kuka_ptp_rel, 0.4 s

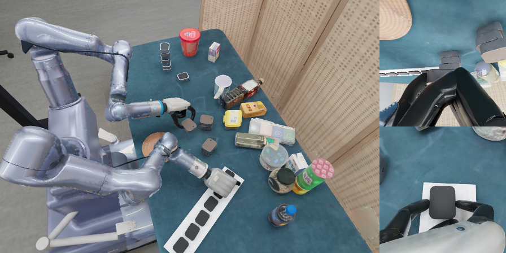R joints 53 -114 45 -63 -4 84 -34, 496 -257 26, 48 34 -81, 58 -82 -1, 39, tips 8 94 120, -3 127 144, -13 80 91, -31 83 85, -46 81 73. L joints -89 -115 -35 -88 -16 105 21, 405 -8 105, 27 -62 -73, 92 40 0, 46, tips 13 92 120, 31 131 139, 33 73 86, 42 80 64, 58 79 56. Camera 252 -503 907, 17 50 -85, 95 -32 0

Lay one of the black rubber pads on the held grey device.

R: PTP_REL {A1 -4.91, A2 11.86, A3 -8.33, A4 -21.10, A5 -1.26, A6 -1.93, A7 -1.16}
R: GRIP(22.8)
L: GRIP(26.5)
